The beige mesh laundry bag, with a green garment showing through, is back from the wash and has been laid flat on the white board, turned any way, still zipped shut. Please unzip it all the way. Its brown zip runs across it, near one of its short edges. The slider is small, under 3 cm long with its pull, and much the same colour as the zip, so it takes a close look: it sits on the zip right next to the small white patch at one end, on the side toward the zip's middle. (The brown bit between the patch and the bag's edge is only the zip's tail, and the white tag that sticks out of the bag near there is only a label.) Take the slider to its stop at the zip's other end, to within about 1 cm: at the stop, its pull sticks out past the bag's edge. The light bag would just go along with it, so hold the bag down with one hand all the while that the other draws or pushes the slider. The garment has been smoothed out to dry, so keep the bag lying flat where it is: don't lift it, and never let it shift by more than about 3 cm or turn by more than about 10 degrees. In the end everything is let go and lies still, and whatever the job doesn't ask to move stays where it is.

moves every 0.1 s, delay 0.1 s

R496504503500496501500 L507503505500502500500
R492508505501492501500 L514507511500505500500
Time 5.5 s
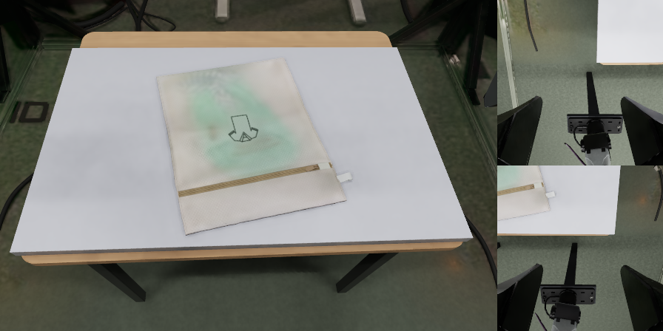C559 R575562308497587550600500505087 L397564298497588547600502504087

R486515510502487502500 L523512519501508499500
R479517514504482503500 L529516525501510499500
R478511514506482503500 L525515525501509499500
R477507515508480504500 L526515527502509499500
R476507515509479504500 L528515529503509499500
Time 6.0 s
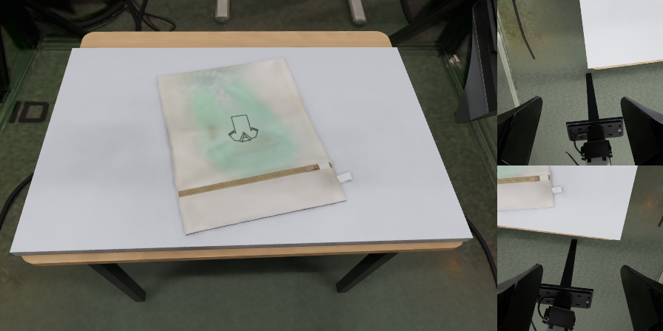C559 R572571310490589545598502518087 L407569304503589546600501491087

R478506513508480504500 L527513526503508498500
R476507513508479504500 L528514527502509498500
R476508514509479505500 L529515528502509498500
R477509513508480505500 L528515525502509498500
R476510513507479505500 L531517526502510497500
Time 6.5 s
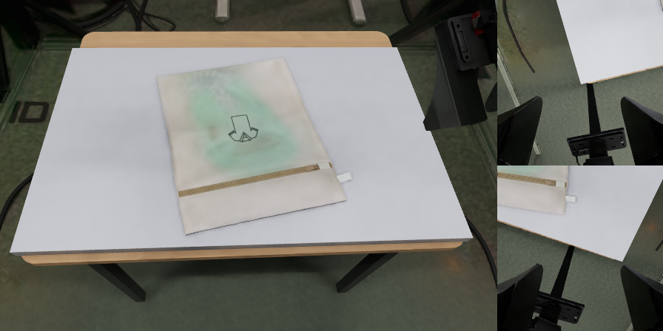C559 R566578315477587544592505538087 L417575313509588546598501478087

R475510514508478505500 L532518527502511497500
R477511513507480505500 L530515525502510497500
R477516513505479505500 L532518525502512497500
R476518515505478505500 L533519526502513497500
R477517513505480505500 L530517523502513497500
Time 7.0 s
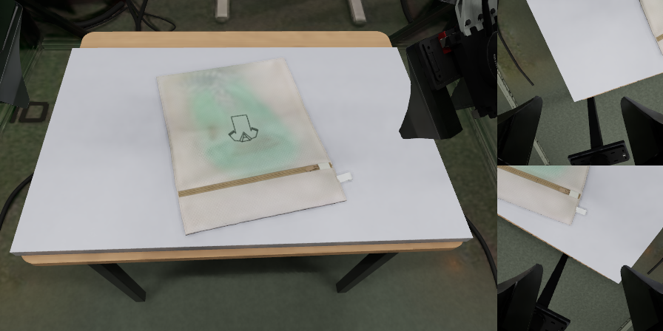C559 R560584318465584542582505557087 L427582322515588545595500468087

R477519513505479506500 L532519524502514497500
R477518513505478506500 L533519525502514497500
R478516512505479506500 L531516523503513497500
R476519511504479506500 L533517525503514497500
R476520509504478506500 L534515527504515497500
